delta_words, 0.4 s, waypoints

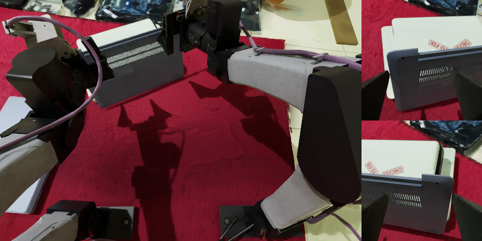R -20 368 447, -63 20 75, 78 16 61, 87. L -240 362 330, -21 18 96, 96 -15 24, 87. Camera 555, 1 91 42, 100 -1 0

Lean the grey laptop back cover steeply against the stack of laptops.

R left 24 up 30 near 14 tipaway 6 ccw 5 tipleft 5 L right 28 up 28 away 4 tipaway 8 cw 7 tipleft 1
